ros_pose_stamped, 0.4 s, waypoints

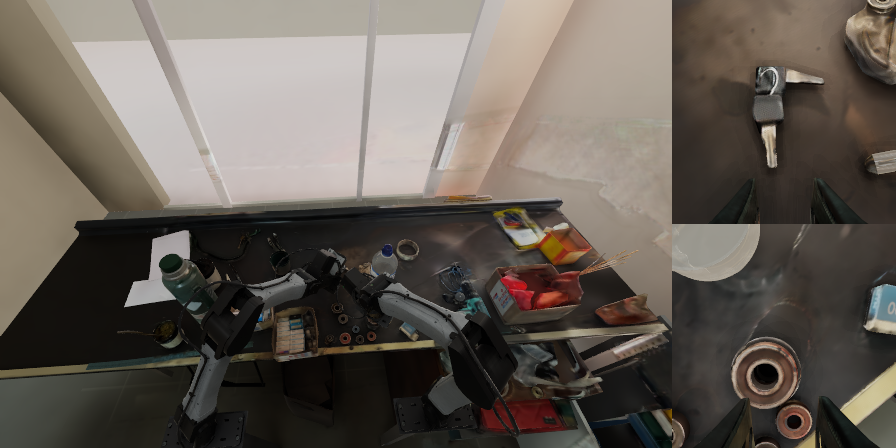R 258 -191 106, 27 -24 -93, -64 -77 1, 31. L 432 -63 40, 51 -39 -76, -61 -79 0, 26. Camera -91 -37 907, 67 -4 -74, -7 -100 0
right_pose: {position: {x: 0.2579, y: -0.1910, z: 0.1060}, orientation: {x: 0.925, y: -0.332, z: 0.172, w: 0.068}}
right_gripper: {position: 0.0307}
left_pose: {position: {x: 0.4324, y: -0.0625, z: 0.0404}, orientation: {x: 0.888, y: -0.304, z: 0.326, w: 0.110}}
left_gripper: {position: 0.0265}

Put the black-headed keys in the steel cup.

right_pose: {position: {x: 0.2581, y: -0.1904, z: 0.1060}, orientation: {x: 0.925, y: -0.332, z: 0.173, w: 0.070}}
left_pose: {position: {x: 0.4571, y: -0.0723, z: 0.0445}, orientation: {x: 0.888, y: -0.298, z: 0.331, w: 0.113}}
left_gripper: {position: 0.0258}
